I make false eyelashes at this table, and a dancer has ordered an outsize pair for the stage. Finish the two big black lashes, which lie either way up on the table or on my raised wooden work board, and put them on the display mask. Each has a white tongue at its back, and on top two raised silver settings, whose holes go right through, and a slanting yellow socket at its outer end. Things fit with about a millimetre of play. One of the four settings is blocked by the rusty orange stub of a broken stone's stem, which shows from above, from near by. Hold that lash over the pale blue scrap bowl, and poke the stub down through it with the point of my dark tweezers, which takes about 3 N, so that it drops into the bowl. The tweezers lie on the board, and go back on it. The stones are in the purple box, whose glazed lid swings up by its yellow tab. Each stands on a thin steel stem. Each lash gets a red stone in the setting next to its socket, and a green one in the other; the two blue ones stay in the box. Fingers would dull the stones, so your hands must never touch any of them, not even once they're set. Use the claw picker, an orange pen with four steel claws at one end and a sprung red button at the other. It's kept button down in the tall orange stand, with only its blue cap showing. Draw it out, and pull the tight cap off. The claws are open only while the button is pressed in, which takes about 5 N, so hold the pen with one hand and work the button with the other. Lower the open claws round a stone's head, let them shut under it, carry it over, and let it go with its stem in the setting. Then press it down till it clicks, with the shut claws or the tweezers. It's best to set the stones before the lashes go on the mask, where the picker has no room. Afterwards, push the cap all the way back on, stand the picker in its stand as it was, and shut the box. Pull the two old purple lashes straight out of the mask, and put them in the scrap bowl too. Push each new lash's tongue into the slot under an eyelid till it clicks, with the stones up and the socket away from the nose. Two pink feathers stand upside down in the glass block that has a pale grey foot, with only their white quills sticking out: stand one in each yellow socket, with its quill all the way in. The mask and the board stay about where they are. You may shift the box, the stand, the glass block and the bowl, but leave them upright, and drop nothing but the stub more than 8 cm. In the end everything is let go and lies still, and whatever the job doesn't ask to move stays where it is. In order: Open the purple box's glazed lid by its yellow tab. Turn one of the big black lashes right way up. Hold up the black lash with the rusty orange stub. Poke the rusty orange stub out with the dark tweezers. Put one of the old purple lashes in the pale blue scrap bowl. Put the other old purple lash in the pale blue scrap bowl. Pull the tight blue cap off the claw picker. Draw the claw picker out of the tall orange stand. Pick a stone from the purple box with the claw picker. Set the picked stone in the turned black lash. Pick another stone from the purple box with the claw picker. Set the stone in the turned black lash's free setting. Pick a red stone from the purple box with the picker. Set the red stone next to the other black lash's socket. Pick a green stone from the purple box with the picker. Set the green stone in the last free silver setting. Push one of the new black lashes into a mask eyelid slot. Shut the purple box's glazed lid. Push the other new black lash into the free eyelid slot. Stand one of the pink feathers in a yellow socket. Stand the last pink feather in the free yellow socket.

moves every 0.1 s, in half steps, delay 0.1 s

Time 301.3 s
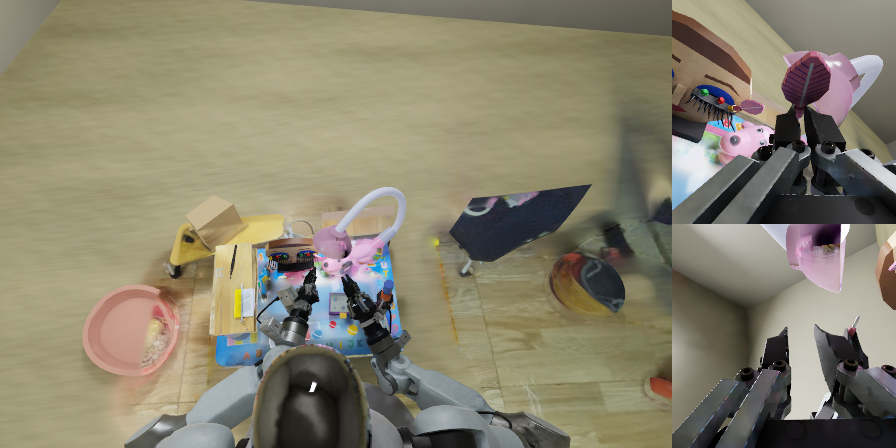C562 R500758350456472585450587503020e608751241 L477764357520522595575434500006e385764240

hold
hold
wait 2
L480510517497492505494e513510502
L427542553492474520493e541528503
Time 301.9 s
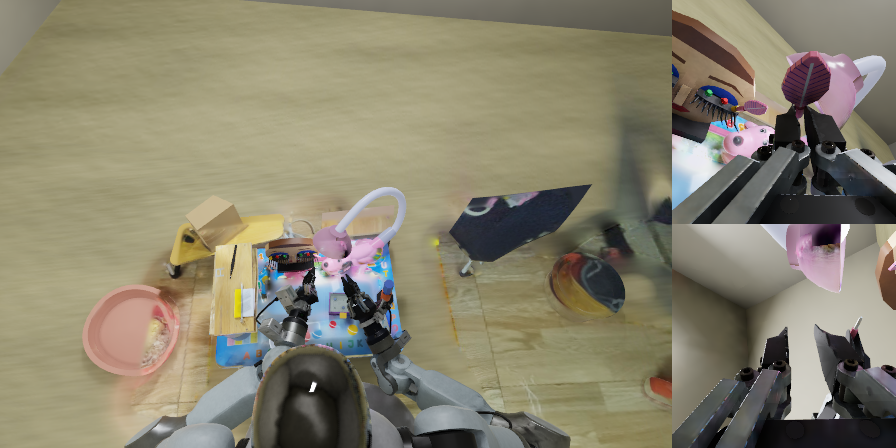C562 R500758350456472585450587503020e608751241 L476764357518523596576435501007e387765239

L362578581483452531493e573544504
L318602574474440536493e590550504
L323600543469442533493e585542504
L375572516476460523493e560526503
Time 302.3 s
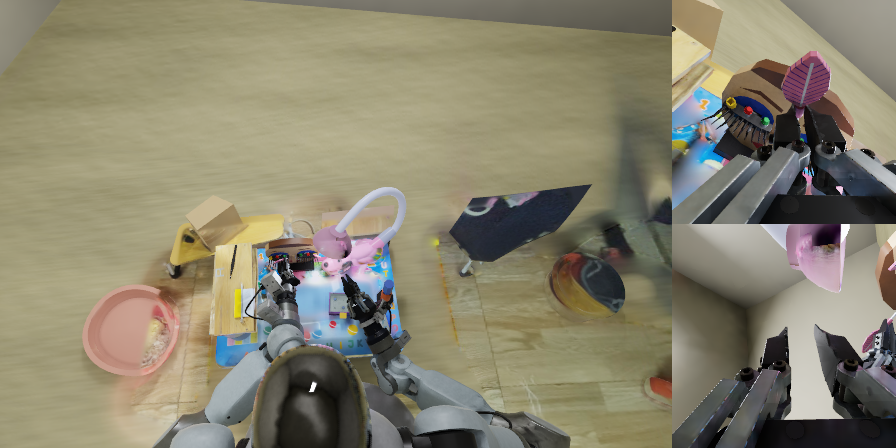C562 R500758350456472585450587503020e608751241 L449778370480535591582455535007e400772240

L449534504490484508493e525510500
L488510502
hold
hold
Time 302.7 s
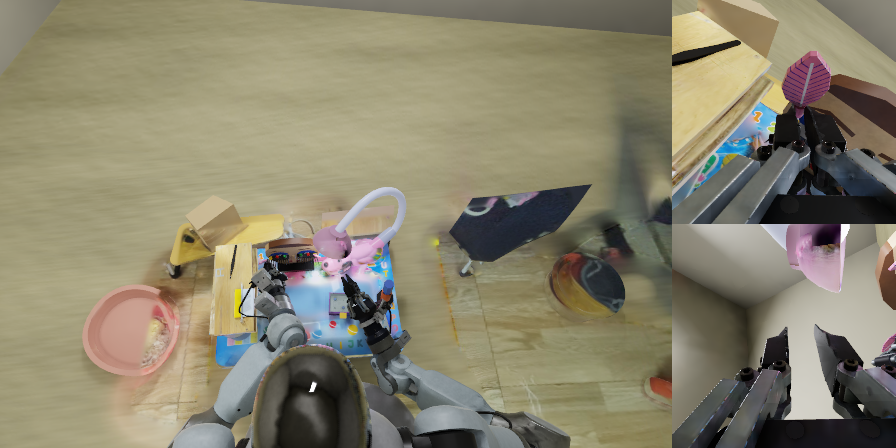C562 R500758350456472585450587503020e608751241 L438785372467540585580463548007e406775240

hold
L500510506
L499514511
L497514511
L497510511
L499508509
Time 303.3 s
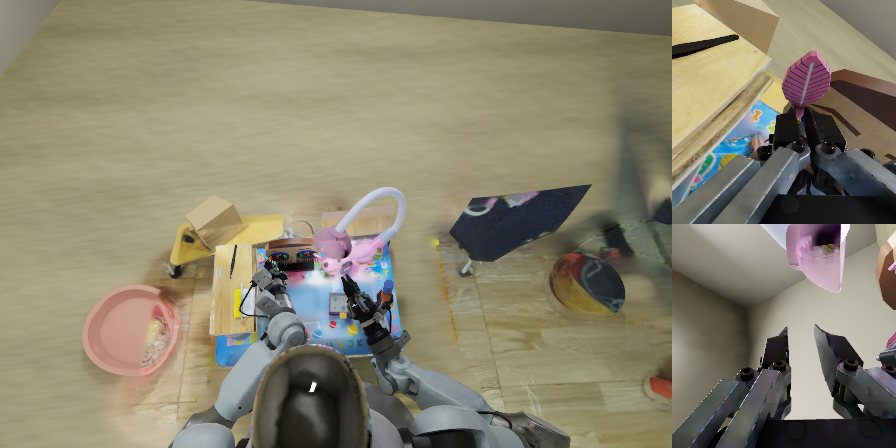C562 R500758350456472585450587503020e608751241 L438787374467540585580464548007e406775241

L499506509
L499506509
L499506509
L500506506
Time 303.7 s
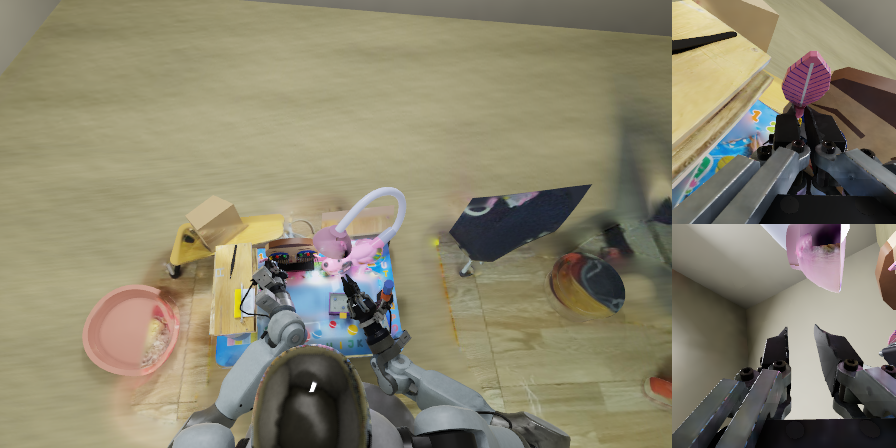C562 R500758350456472585450587503020e608751241 L438789375467540585580464548007e407775242

L499502504
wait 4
L501502502
L501506504
L501508504
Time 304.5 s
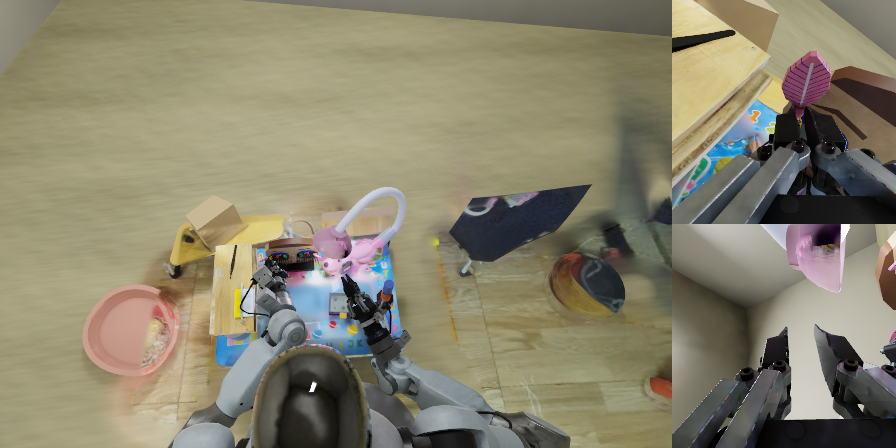C562 R500758350456472585450587503020e608751241 L438789376467540585580463548007e407776242

L501508504
L503508503
L503506503
L503506503
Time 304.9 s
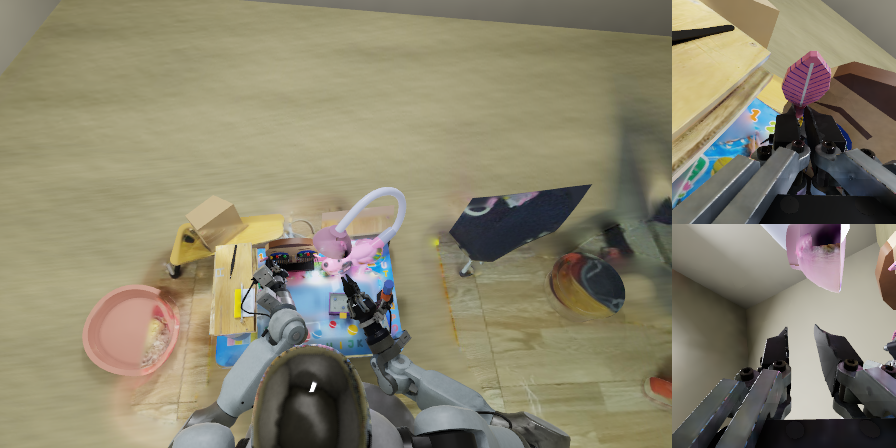C562 R500758350456472585450587503020e608751241 L438791377467540585579463549007e407776242

L503506503
L503508503
L503508503
L503504501
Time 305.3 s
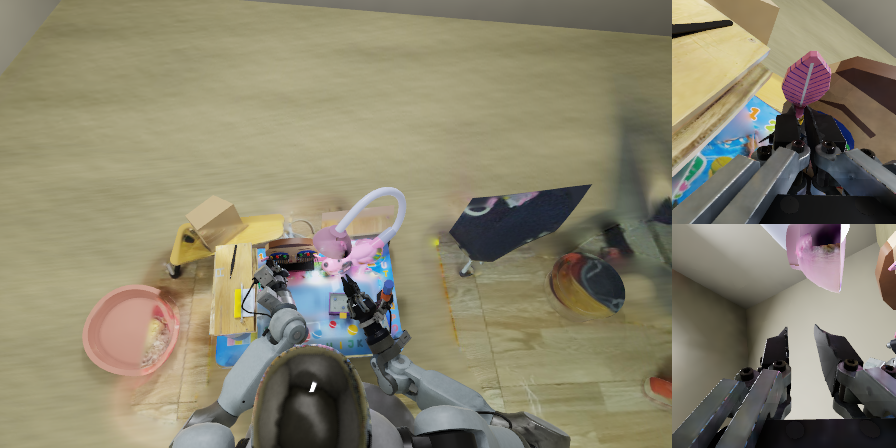C562 R500758350456472585450587503020e608751241 L438792377467540585579463549007e408776243

hold
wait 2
L503500501500500500518
L503500501500500500518
L500500500500500500515
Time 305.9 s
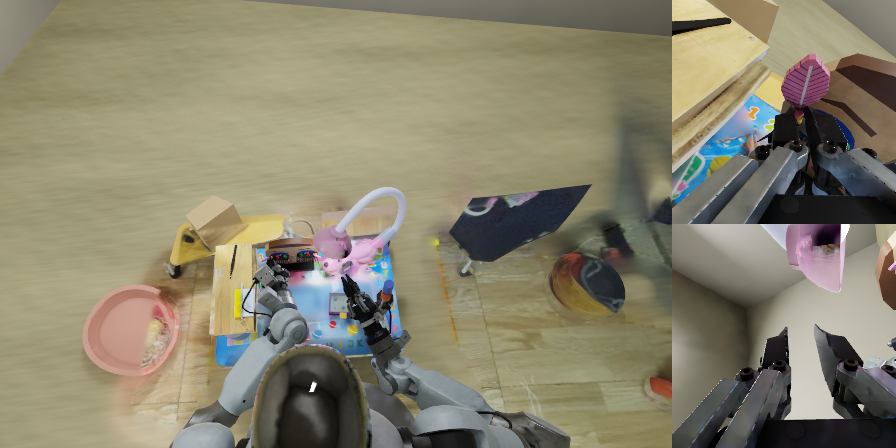C562 R500758350456472585450587503020e608751241 L438792378467540585579463548013e408776243

L499502498498500501507
hold
hold
hold
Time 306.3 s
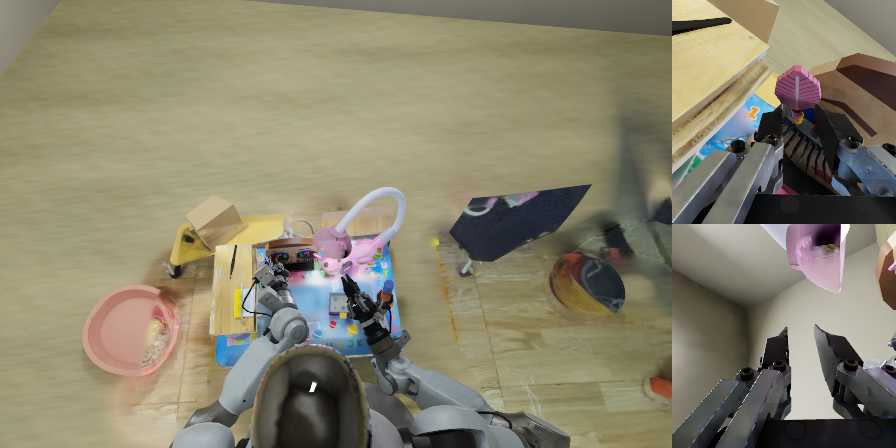C562 R500758350456472585450587503020e608751241 L438793378467541585579464549024e408776243

hold
R500500500500500500540 L511486475
R500500500500500500540 L519474454
R500500500500500500540 L522476453
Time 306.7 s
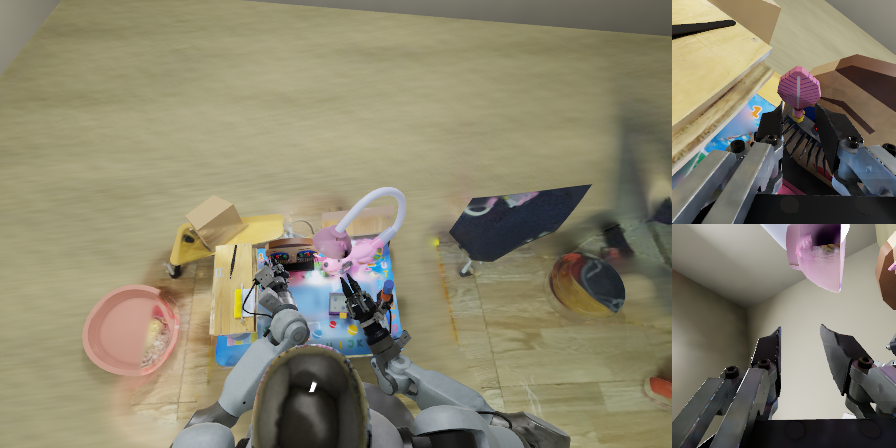C562 R500758350456472585450587503040e608751241 L439791375466541585579464549024e408776242

R500500500500500500531 L515480461502500499540
R500500500500500500519 L512482465500500500540
R500500500500500500510 L511486469500500500540
L509486476500502500528
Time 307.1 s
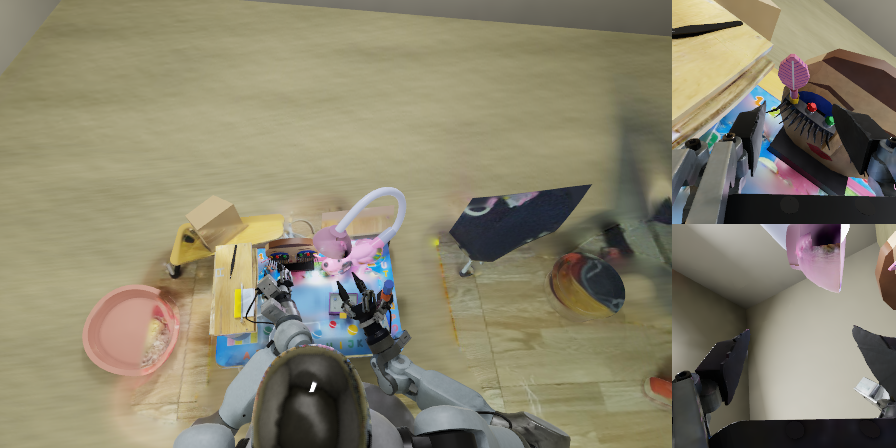C562 R500758350456472585450587503078e608751241 L443787367466541585579464549056e409776237

L506492481500502500516e513504475
L505492484500500500508e517504475
L504496486
L503494489
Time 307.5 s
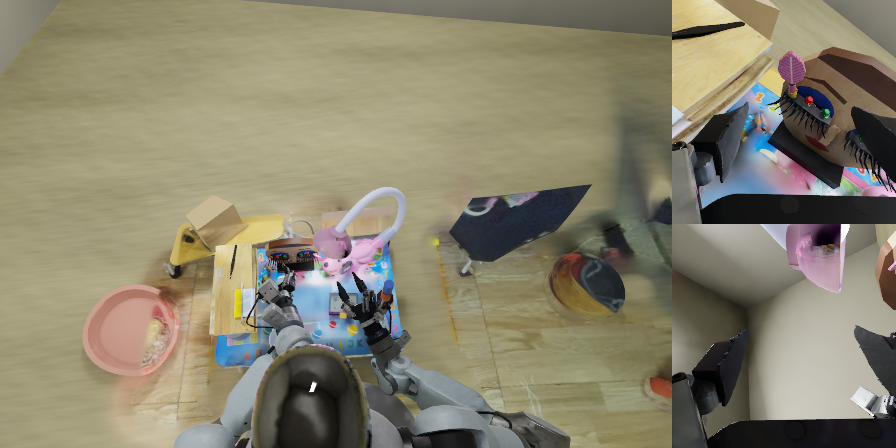C562 R500758350456472585450587503080e608751241 L444785364467541585579464549078e410777234

L503496489
L505496490
L505496490
L503496491e513502483
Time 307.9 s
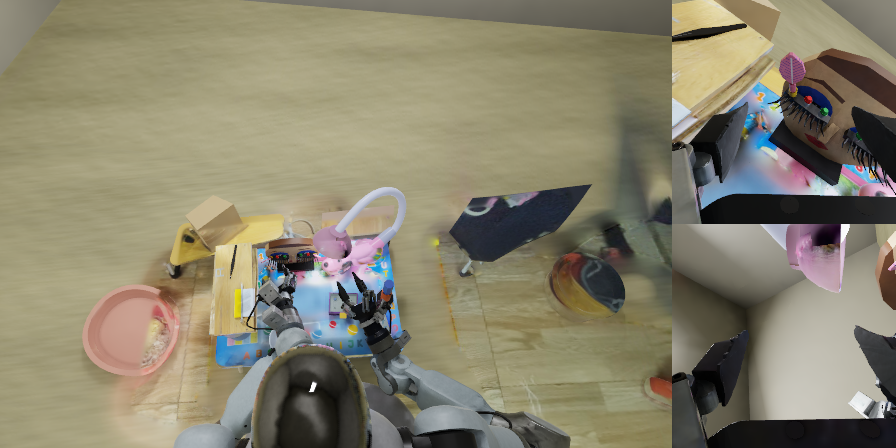C562 R500758350456472585450587503080e608751241 L444784362466541585579464549078e411777233

L503498495e514502485
hold
hold
hold
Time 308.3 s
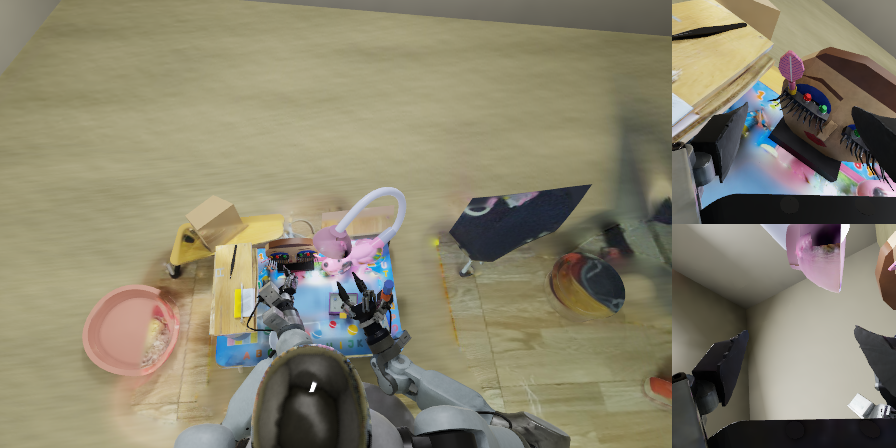C562 R500758350456472585450587503080e608751241 L445784361467541585579464549078e412777231

hold
hold
hold
hold
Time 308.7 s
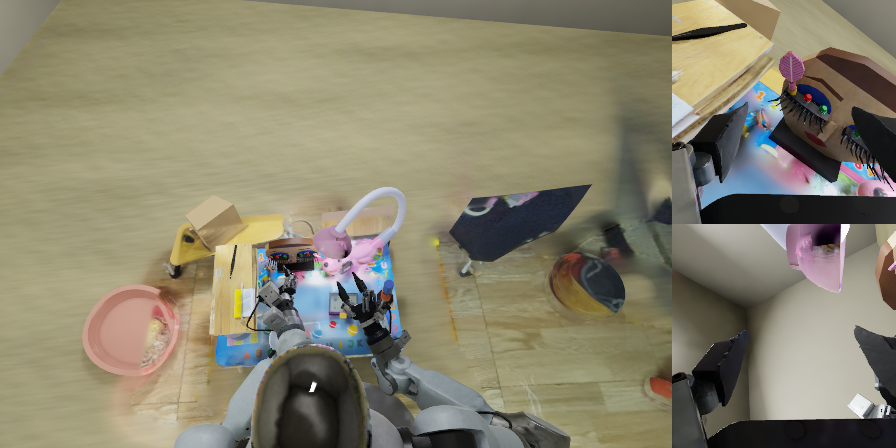C562 R500758350456472585450587503080e608751241 L445784361467541585579464549078e412777231

hold
hold
hold
hold
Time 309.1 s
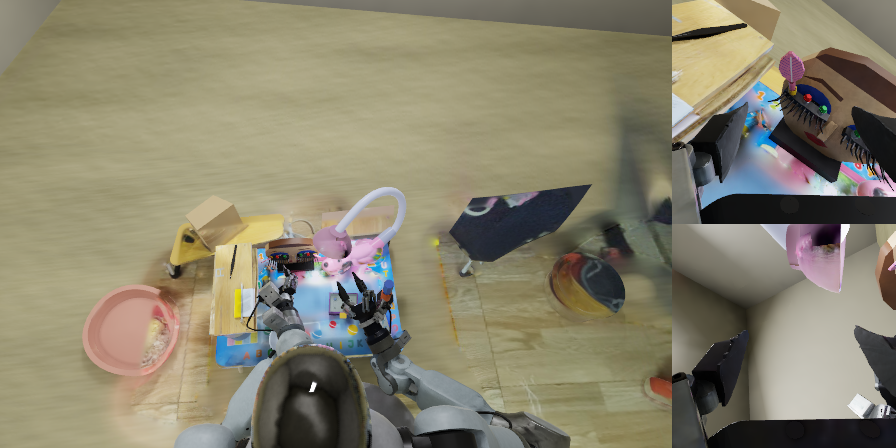C562 R500758350456472585450587503080e608751241 L445784361467541585579464549078e412777231

hold
hold
hold
hold
